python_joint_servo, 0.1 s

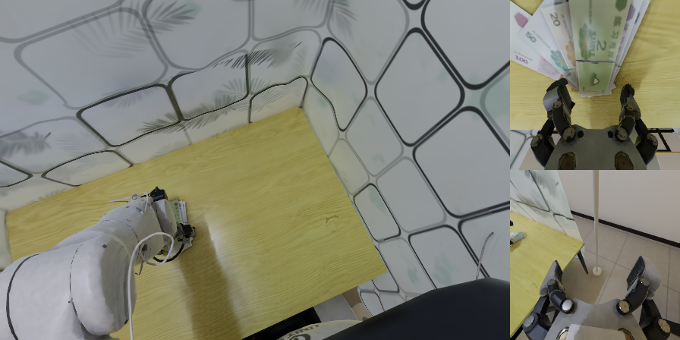R joints -54 9 35 -73 -12 -48 -19, 454 -558 305, 84 46 -28, 47 -88 -1, 120. L joints 156 96 -96 -83 -93 3 -21, 404 184 21, 0 0 -100, -4 -100 0, 89. Camera 217 21 912, 31 -13 -94, -38 -92 0
right.servo_j([-0.948, 0.156, 0.618, -1.280, -0.216, -0.837, -0.329])
right.gripper.move(0.120)
left.servo_j([2.731, 1.673, -1.668, -1.457, -1.624, 0.049, -0.371])
left.gripper.move(0.089)

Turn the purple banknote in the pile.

left.servo_j([2.747, 1.681, -1.656, -1.405, -1.589, 0.025, -0.407])
left.gripper.move(0.090)
